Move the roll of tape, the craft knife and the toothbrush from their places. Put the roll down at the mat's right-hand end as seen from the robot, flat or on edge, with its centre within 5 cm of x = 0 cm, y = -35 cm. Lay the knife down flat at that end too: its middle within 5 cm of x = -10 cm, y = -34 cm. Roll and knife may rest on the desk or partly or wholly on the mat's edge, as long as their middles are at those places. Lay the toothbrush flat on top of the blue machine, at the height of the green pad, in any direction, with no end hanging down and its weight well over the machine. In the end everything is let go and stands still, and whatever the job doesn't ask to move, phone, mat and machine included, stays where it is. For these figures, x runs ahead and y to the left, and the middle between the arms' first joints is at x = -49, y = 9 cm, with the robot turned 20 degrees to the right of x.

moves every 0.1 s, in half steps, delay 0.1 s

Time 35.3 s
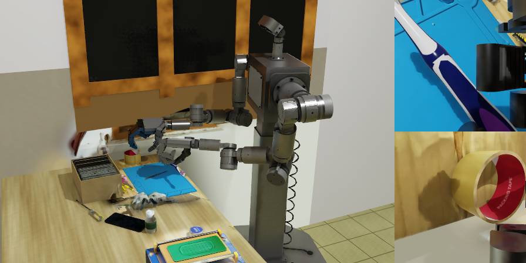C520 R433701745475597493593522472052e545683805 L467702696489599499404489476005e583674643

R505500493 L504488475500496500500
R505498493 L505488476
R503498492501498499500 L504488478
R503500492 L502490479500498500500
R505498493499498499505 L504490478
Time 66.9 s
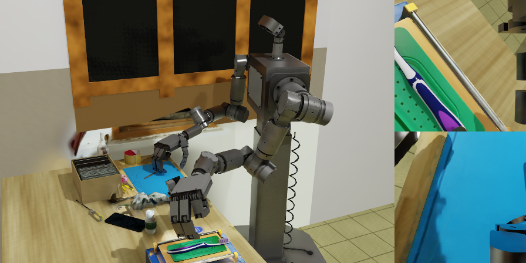C520 R469717719517595473597488521067e542680821 L492675521502599490518489402036e548668631

R497500506
R497500506
R497502503
hold
hold
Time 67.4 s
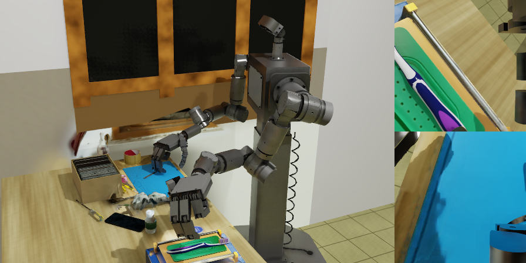C520 R469716719517595473597488521067e541679822 L492675521502599490518489402036e548668631

hold
hold
R494500508
R487500515500498500500
R484500518
R485500516
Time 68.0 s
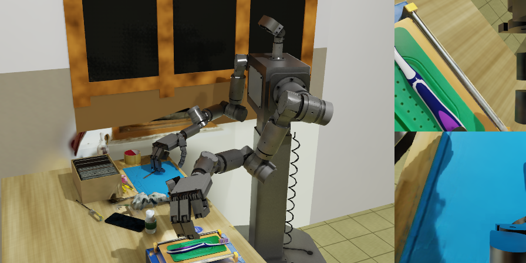C520 R467716721517595473597488521067e540678824 L492675521502599490518489402036e548668631

R491500508
R491500508
R488500511
R490500509
R491502508
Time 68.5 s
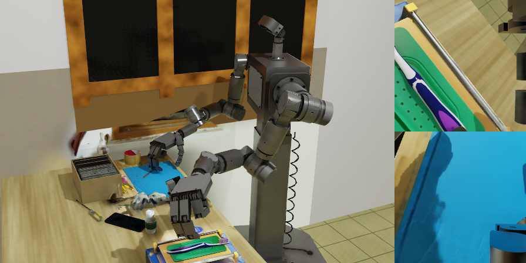C520 R464716724517595473597488521067e537677826 L492675521502599490518489402036e548668631

R490500507
R491500508
R493500507
R494500505
R493502507
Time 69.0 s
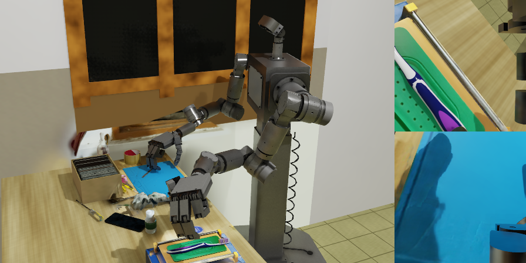C520 R462716726517595473597488522067e536676827 L492675521502599490518489402036e548668631

R493502507
R494500505
R496500504
R496500504
R497500503
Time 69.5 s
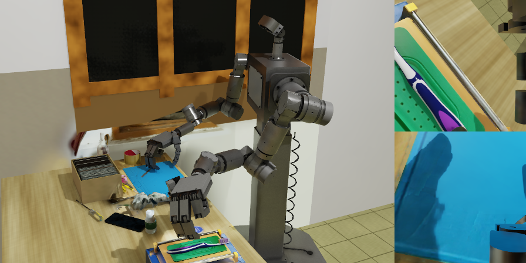C520 R460716727517595473597489522067e535675827 L492675521502599490518489402036e548668631

R497502503
R497502503
R496500504
R496500504
R496502504
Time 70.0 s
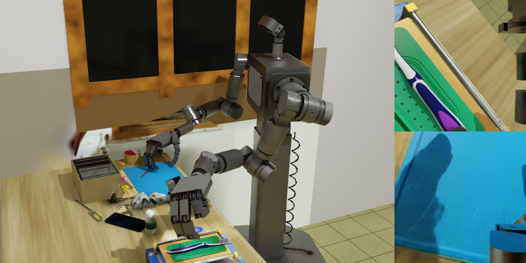C520 R459716728517595473597489522067e535675828 L492675521502599490518489402036e548668631

R496502504
R496500504
R496500504
R496502501
R497500500
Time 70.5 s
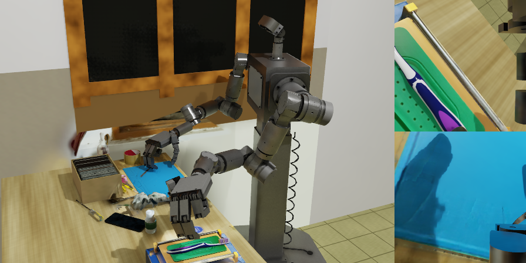C520 R458716728517595473597489522067e534674828 L492675521502599490518489402036e548668631

hold
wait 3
R503494500
R504486499
R499482490500502500500
R495478483500506500500
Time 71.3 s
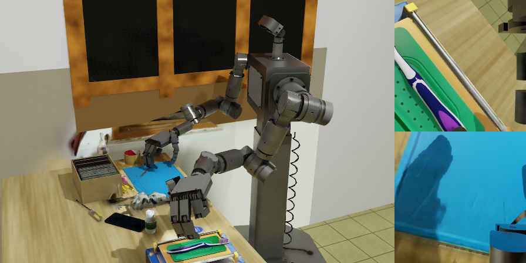C520 R458716729517595474597488520068e533674828 L492675521502599490518489402036e548668631

R495476480499506499500
R495478480497506500500
R494478481499506501500
R498484486
R495494483500508500500
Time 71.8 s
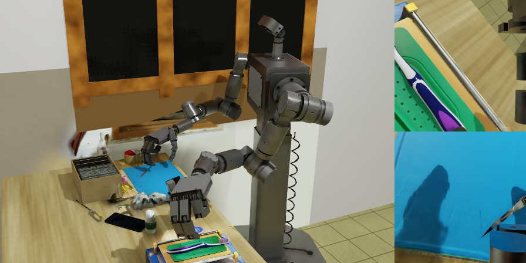C520 R456710725516595473598488515068e533675824 L492675521502599490518489402036e548668631

R491498476500516500500
R494498470499518499500
R494498470499516499500
R494496476497512500500
R494496476497512500500
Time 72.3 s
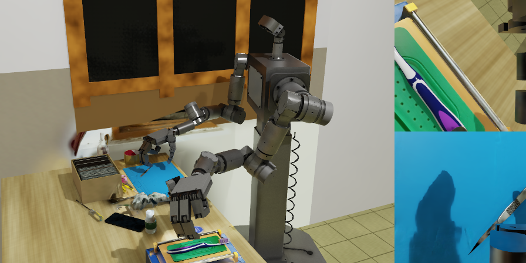C520 R455709719512595471599488503068e537679812 L492675521502599490518489402036e548668631

R493498474500516500500
R494498470500516500500
R493498469499516499500e520504439
R494498476499514499500
R494498478500514500500
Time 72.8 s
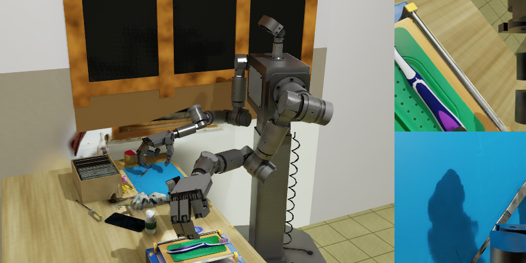C520 R452709712508595469599488488068e543681796 L492675521502599490518489402036e548668631

R493498474499516501500
R492496470499516501500
R493498471500516500500
R494496478500512500500
R494498478500512500500
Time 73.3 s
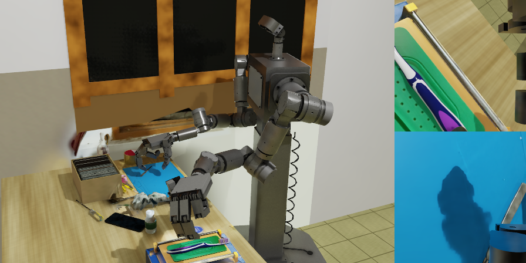C520 R450709706503595468596488475068e548680781 L492675521502599490518489402036e548668631

R494498478500512500500
R494498478500512500500e490484471
R494498481500510500500e483484478
R495498486501508501500
R495498483499508501500
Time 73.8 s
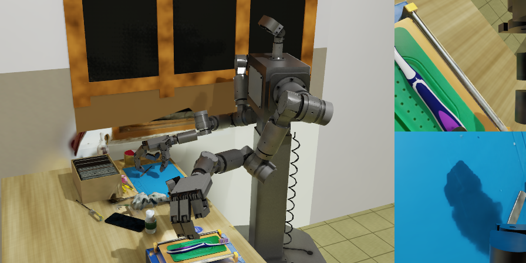C520 R449710701501595468593487464068e547676772 L492675521502599490518489402036e548668631

R495498486500508500500
R498498491e478490496
R497502494499504501500e474494507
R497508497
R500508497
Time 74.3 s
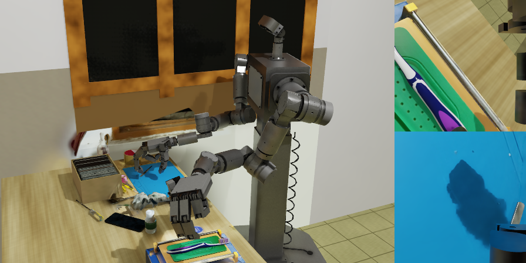C520 R448710698499595467591487459068e544673769 L492675521502599490518489402036e548668631

R500508497
R497506497500502500500
R497504497e479492503
R499504496e477494507
R500506500
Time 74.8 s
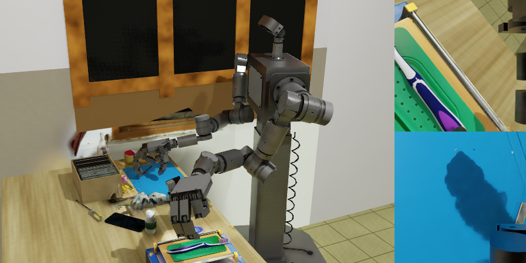C520 R448712698498595468590488458068e541672769 L492675521502599490518489402036e548668631

R499504499
R500504497
R500504497500502500500
R500502497e483492499
R499502496e481492503
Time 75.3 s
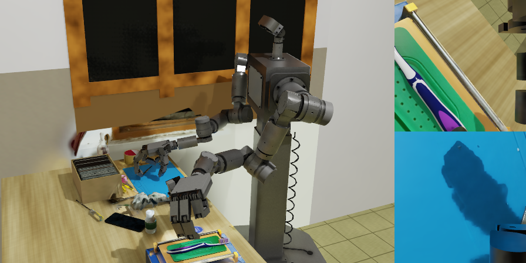C520 R448714698498595468590488458068e540671769 L492675521502599490518489402036e548668631

R499504499
R499504499
R499504499
R500504497500502500500
R500502497
